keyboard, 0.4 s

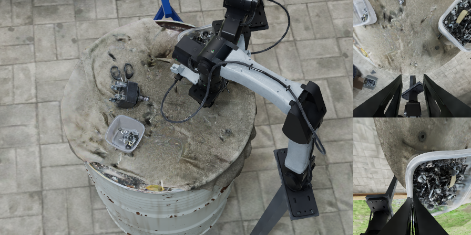R 149 1442 843, -10 99 2, -97 -9 -21, 2. L 82 1344 618, -2 100 1, 57 0 82, 43. Camera 1533, 0 92 38, 100 0 0

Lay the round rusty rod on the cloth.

R> w1 x2 L> x1
